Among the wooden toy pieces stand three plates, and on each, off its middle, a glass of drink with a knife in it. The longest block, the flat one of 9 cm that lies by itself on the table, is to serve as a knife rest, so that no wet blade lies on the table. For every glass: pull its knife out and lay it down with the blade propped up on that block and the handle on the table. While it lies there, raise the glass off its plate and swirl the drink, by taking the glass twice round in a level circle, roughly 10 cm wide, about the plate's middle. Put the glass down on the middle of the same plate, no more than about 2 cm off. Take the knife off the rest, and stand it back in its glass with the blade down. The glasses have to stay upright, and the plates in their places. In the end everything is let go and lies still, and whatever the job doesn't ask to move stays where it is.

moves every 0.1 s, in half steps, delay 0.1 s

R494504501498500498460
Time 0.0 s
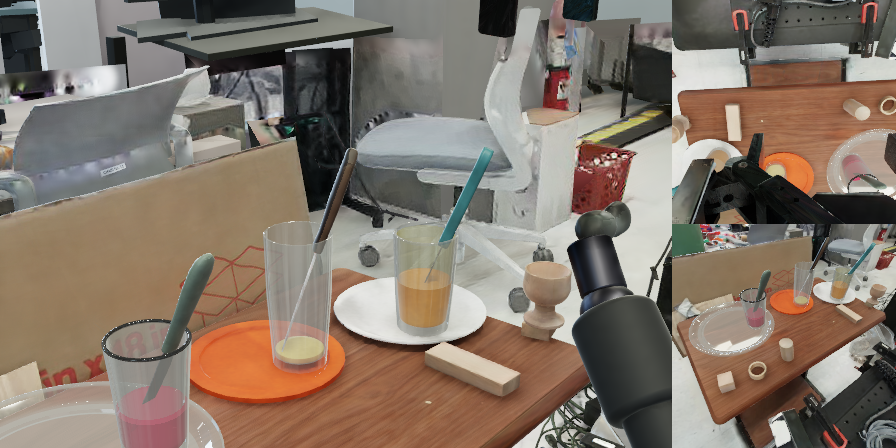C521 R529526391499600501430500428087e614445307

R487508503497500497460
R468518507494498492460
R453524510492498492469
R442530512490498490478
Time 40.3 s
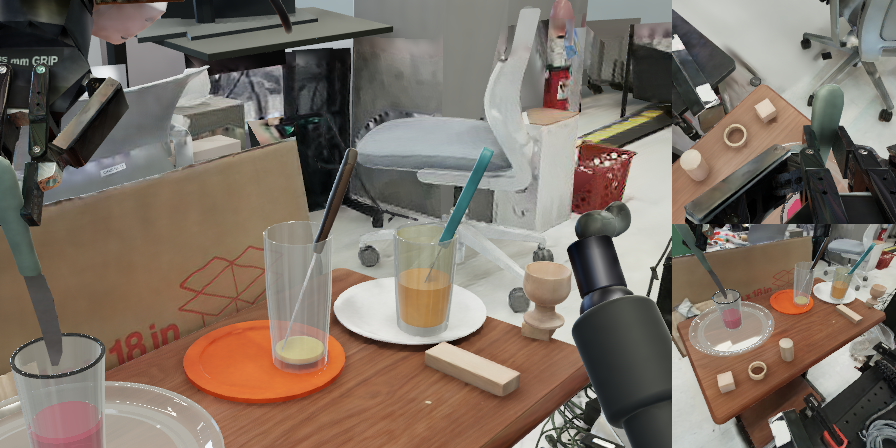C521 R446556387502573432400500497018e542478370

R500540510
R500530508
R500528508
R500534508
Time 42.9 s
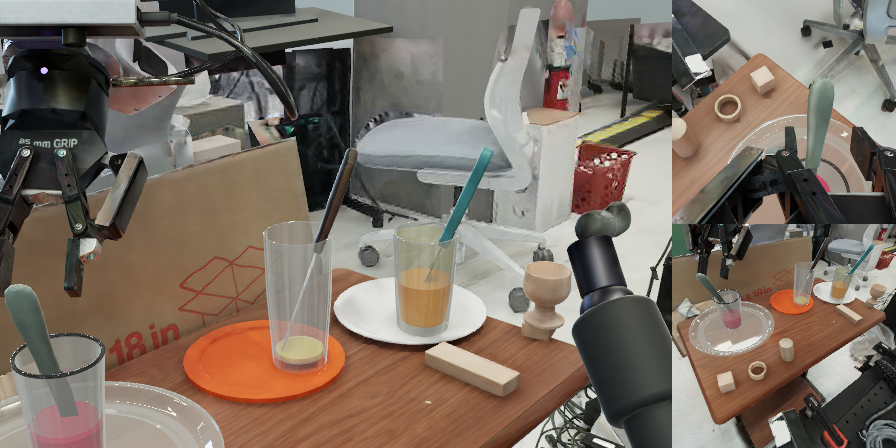C521 R447567393502573432400500497045e539487374

R538494531502466498500
R547498539502460498500
R545496539504460501500
R547492537504460501500
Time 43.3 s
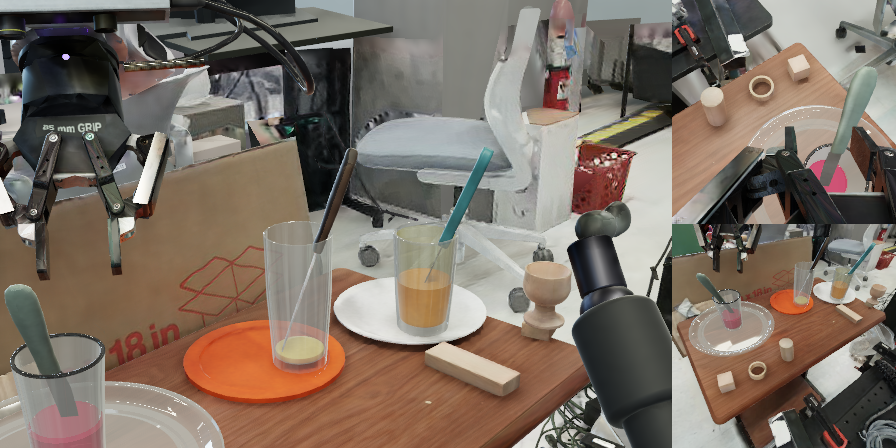C521 R456566400519574436404499471045e536494376

R549492538504462499500
R551494538504462499500
R550494540504462501500
R552490542504460501500
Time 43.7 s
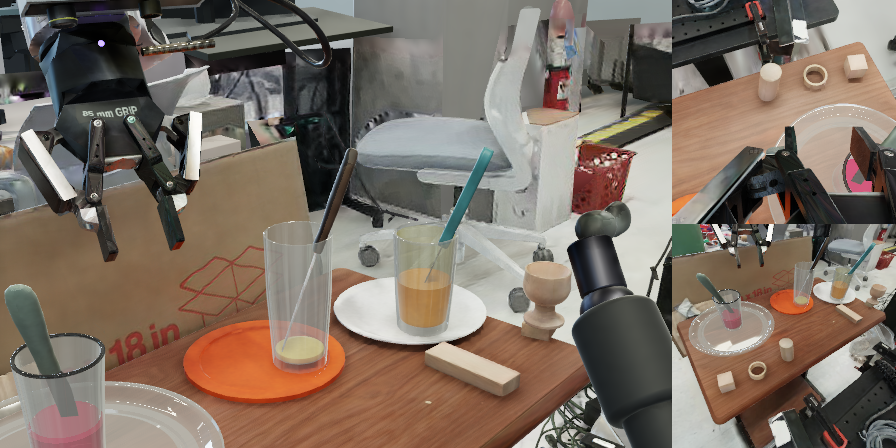C521 R466565407535576446416500445045e534501376

R554490543502460500500
R554492545502460500500
R553490547502462500500
R550484552502462498500
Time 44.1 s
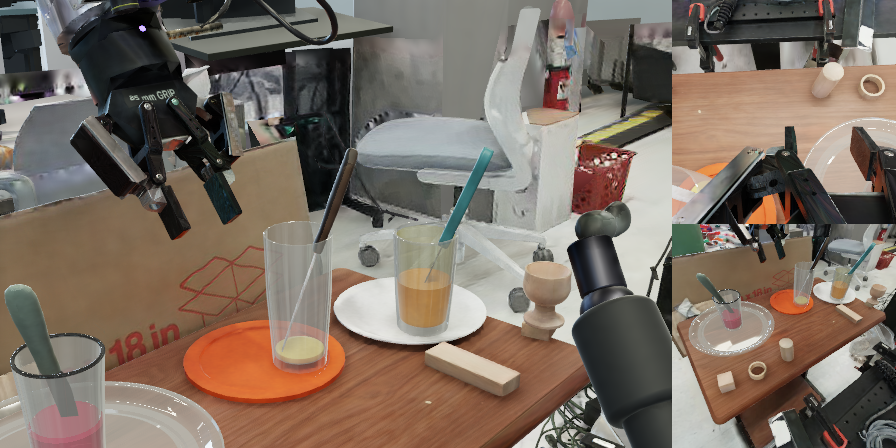C521 R476563416548577459436500423045e534500376

R543486555500462498500
R536492559500460498500
R530492560500460498500
R525490561502460498500
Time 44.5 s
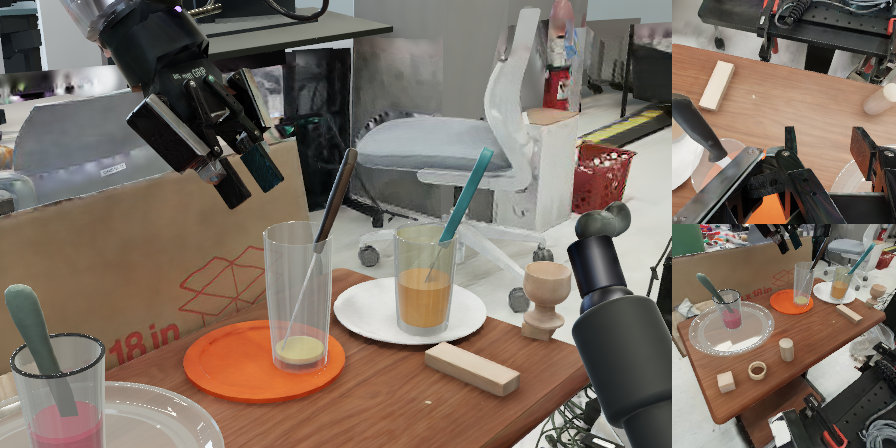C521 R484560428559577474460500408045e534498375

R522490558502464500500
R514496536500478500500
R514496530500482500500
R513498532500480500500
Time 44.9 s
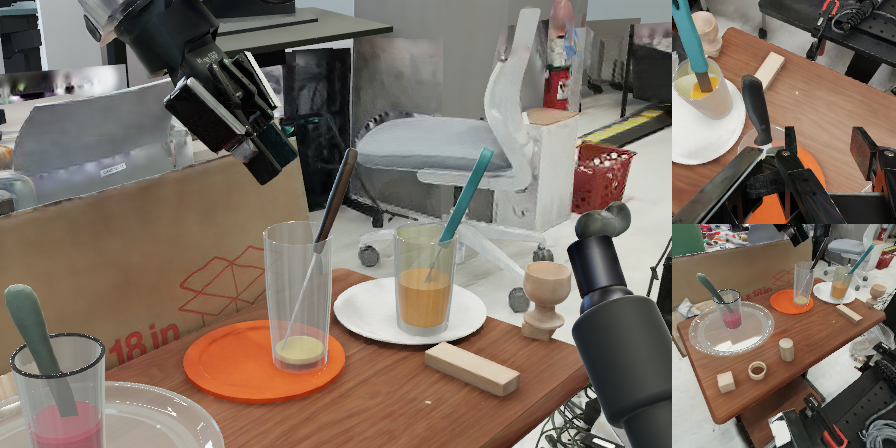C521 R487559437562577486479499402045e535495374

R513498534502478500500
R511496523502484500500
R508498520502488500500
R509500516500490500500
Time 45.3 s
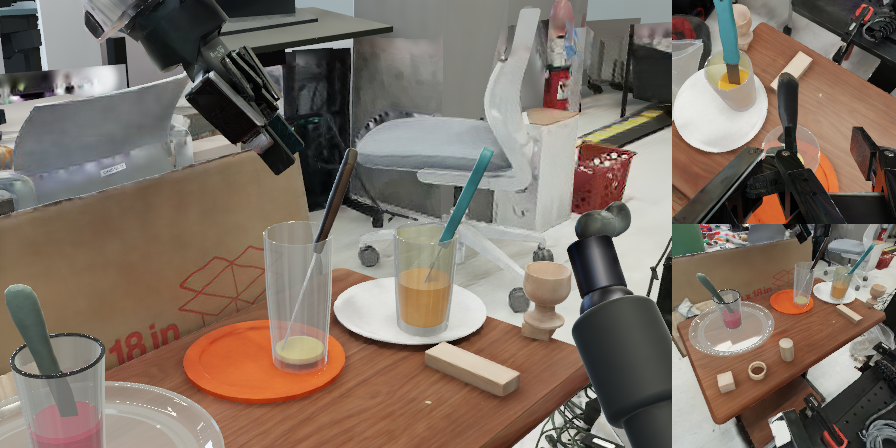C521 R489558442563577495491501400045e536490373

R507498516500490500500
R507498516500490500500
R507498514500490500500
R507500514500490500500
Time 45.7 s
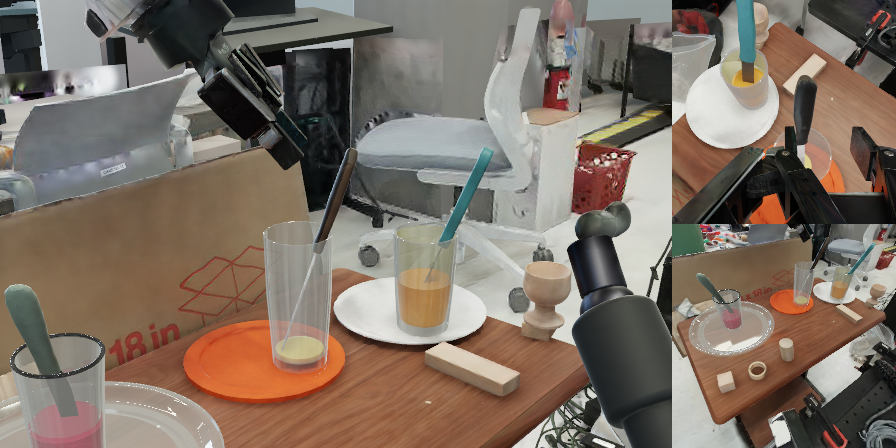C521 R490558445563577499498500400045e537488372

R506500510
R501498504
R500500500
hold
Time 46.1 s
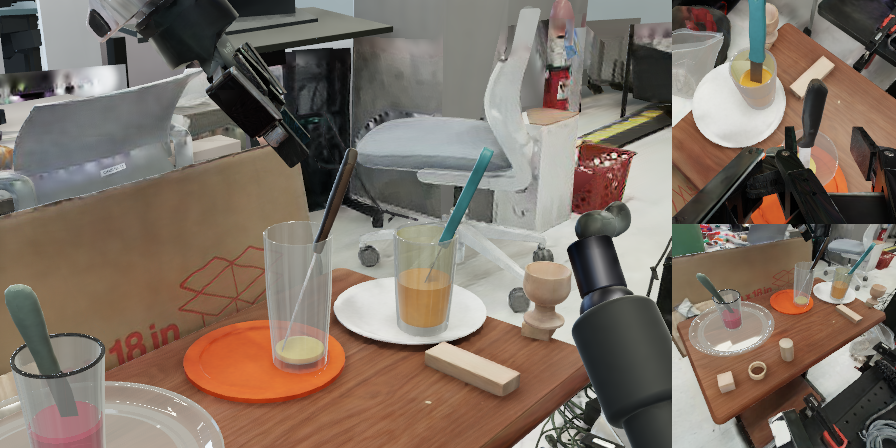C521 R491558446563577501501500400045e538486372

R514518501
R530536503
R538544502502498500500
R534536502
R521524499
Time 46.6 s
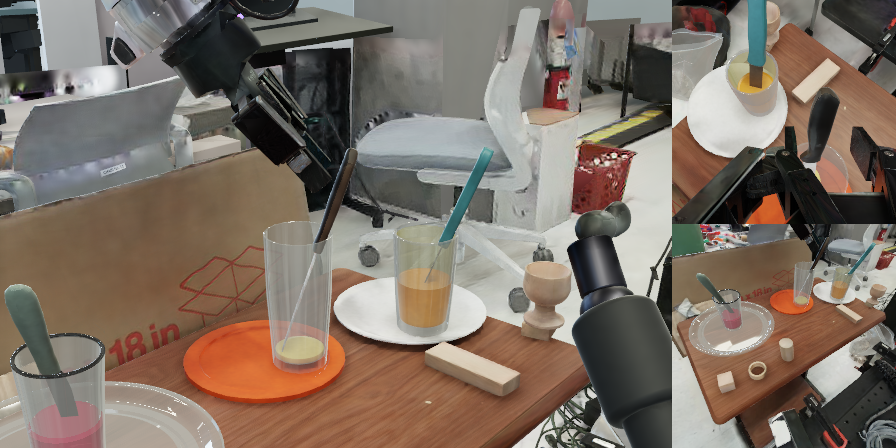C521 R497565446563577502502501400045e541482372

R516520500
R510514502500500500460
R506506499500500500460
R502500500500500500460
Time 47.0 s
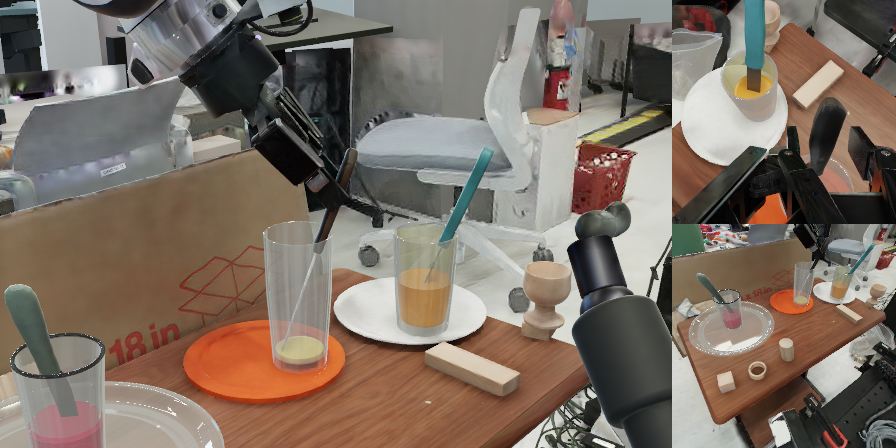C521 R499569446563577502502500400032e542480372

R502500500500500500468
R502500500500500500478
R500500500500500500481
R502490500500500500481
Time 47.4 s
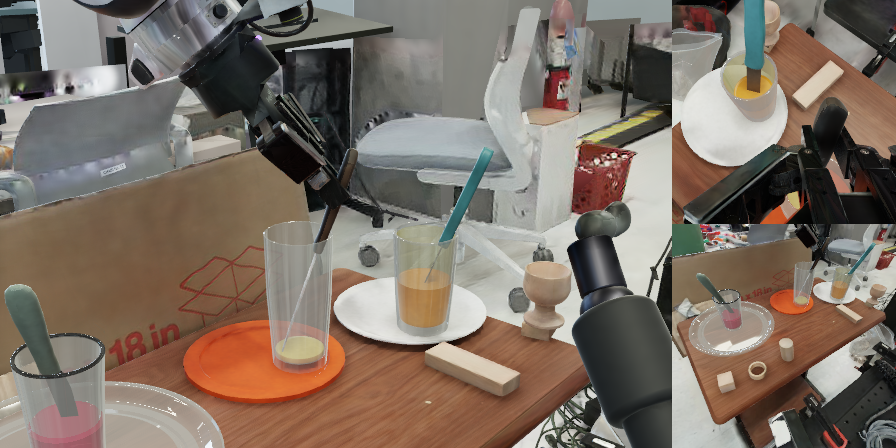C521 R499568447563577502502500400020e543479372

R504480501500500500481
R510452500
R513432499
R515416499
R515414499
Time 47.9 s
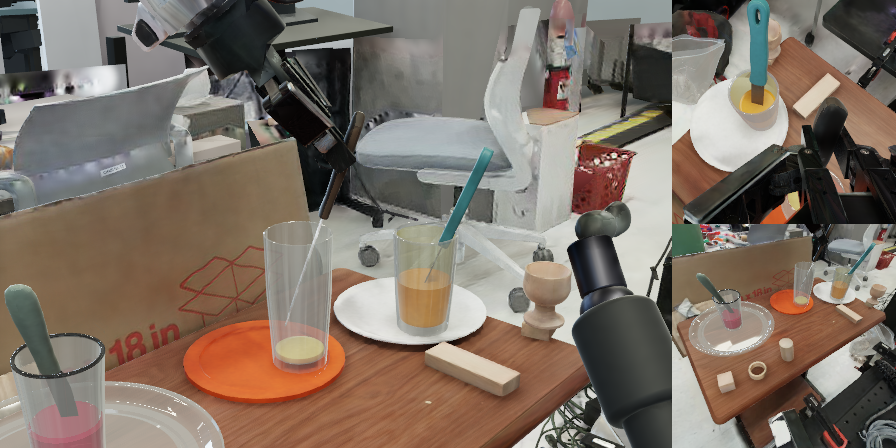C521 R501556447563577502502501400019e545475370

R515416499
R515416499
R514422501
R512432501
